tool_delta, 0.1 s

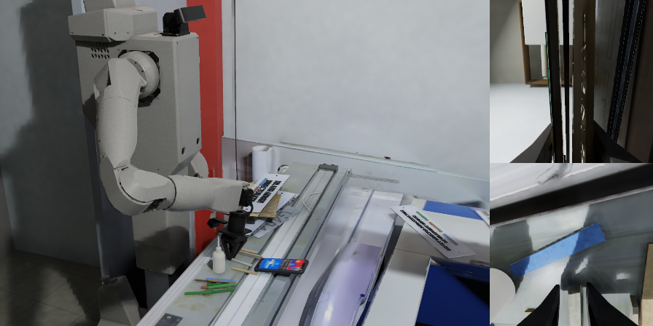R -46 882 1518, -17 97 -15, 56 22 80, 22. L -6 847 1902, 86 3 -51, -3 100 1, 30. Camera 896, 0 34 94, 100 0 0

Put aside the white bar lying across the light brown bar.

R498496486500501499505 L500500500500500500470
